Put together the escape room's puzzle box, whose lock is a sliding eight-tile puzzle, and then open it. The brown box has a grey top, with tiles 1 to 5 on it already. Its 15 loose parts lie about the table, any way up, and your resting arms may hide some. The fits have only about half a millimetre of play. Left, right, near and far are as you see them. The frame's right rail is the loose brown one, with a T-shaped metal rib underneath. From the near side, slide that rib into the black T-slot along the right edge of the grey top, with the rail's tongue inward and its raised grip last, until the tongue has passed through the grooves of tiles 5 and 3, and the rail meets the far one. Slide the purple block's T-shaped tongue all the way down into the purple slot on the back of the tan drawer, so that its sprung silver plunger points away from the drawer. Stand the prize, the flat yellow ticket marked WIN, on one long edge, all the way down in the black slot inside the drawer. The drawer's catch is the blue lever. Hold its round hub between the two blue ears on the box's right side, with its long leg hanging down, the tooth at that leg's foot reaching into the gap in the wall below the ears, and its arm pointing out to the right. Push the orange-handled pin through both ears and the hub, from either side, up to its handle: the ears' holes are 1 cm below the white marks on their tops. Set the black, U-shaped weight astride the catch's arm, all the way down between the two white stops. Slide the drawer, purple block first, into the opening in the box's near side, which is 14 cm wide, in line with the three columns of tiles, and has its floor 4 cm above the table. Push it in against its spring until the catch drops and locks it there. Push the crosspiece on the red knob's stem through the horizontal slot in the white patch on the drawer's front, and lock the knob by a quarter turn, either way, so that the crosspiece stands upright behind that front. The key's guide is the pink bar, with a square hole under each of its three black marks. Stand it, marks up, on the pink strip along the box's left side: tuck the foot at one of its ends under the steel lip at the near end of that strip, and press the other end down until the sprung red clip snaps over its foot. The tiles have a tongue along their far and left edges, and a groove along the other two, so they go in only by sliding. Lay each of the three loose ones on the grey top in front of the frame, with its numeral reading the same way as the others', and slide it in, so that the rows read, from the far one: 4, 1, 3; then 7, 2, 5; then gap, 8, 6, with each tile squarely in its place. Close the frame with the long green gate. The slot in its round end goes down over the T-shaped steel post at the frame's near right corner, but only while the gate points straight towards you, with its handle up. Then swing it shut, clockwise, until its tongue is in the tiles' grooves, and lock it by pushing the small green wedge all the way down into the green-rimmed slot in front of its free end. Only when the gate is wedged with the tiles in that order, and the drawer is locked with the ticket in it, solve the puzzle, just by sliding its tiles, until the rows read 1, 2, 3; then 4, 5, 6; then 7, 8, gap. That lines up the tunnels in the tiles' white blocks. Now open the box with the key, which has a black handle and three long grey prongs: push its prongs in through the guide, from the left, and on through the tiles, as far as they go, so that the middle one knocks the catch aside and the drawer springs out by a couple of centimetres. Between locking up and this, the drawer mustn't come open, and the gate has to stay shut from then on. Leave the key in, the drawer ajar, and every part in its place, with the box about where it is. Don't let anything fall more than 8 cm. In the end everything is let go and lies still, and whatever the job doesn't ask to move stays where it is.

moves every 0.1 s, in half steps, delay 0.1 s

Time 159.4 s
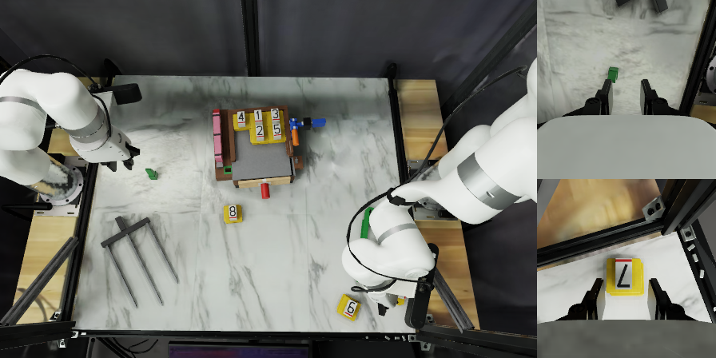C570 R578734261547587485530500595043 L407706334500600500401500490031

R518528498
R513520500
R506512500500500500460
R504506501500500500460
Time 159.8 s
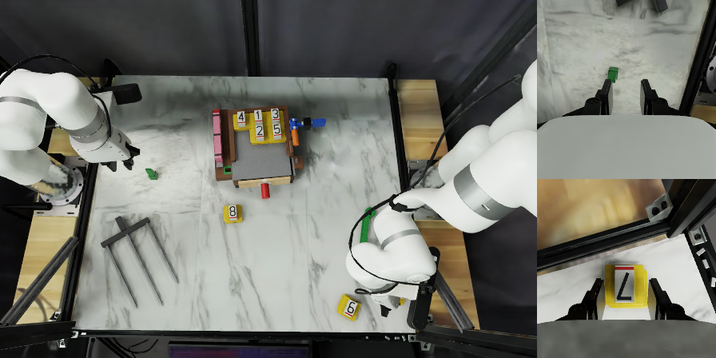C570 R580739261548587485530500595038 L407706334500600500401500490031

R502502501500500500468
R502502501500500500481
R502500501500500500481
R502500501500500500481
R500484500
R498468499
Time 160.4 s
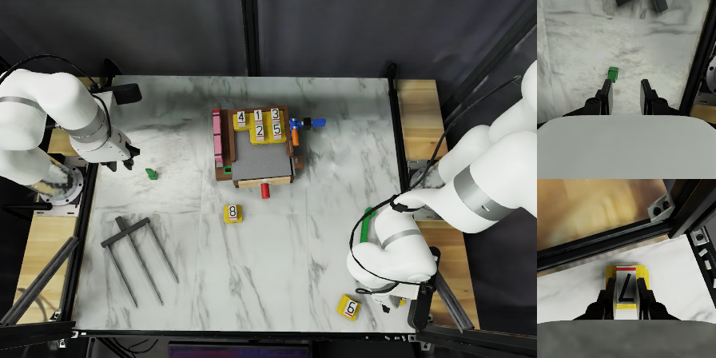C570 R581739261548587485530500595020 L407706334500600500401500490031

R477456511499506502490
R459452525499512502490
R427460547497524501490
R402470564497532501490
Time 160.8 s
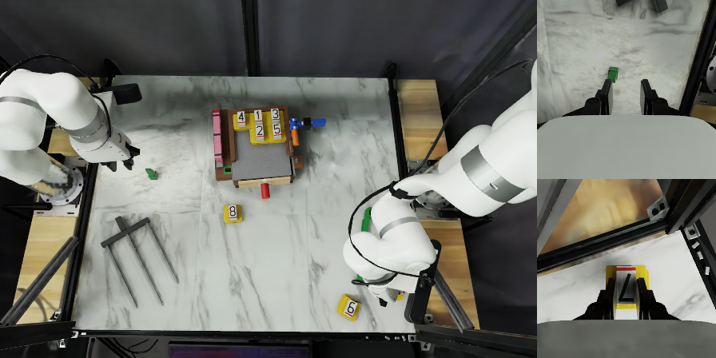C570 R575731265547587482536499593020 L407706334500600500401500490031

R392476573499536502490
R390476572499536502490
R394476573500534500490
R393476575500534500490
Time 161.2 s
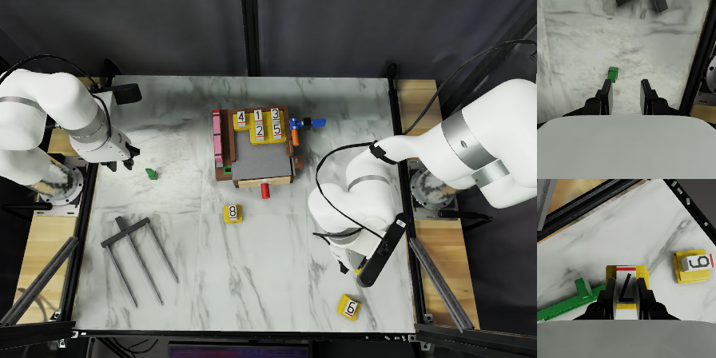C570 R554726280541587471558500581020 L407706334500600500401500490031

R392476577499536502490
R393476580499534502490
R395476580500534500490
R393476580500534500490
